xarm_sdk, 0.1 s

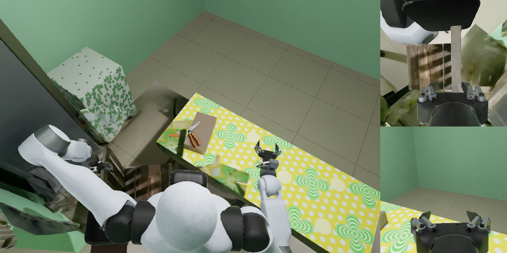R 493 -417 876, 94 -20 -28, -20 -98 3, 90. L 311 486 737, 1 -13 -99, -15 98 -13, 61. Camera -102 -11 1965, 52 3 -85, 5 -100 0
right.set_servo_cartesian([492.5, -417.5, 876.3, 174.5, -73.9, -6.0])
right.set_gripper_position(850)
left.set_servo_cartesian([311.1, 486.0, 737.1, -172.5, -0.4, -171.4])
left.set_gripper_position(579)

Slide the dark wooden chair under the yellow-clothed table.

right.set_servo_cartesian([492.5, -417.4, 876.1, 174.6, -73.9, -6.2])
left.set_servo_cartesian([315.4, 435.7, 741.8, -170.5, -0.2, -171.0])
left.set_gripper_position(562)
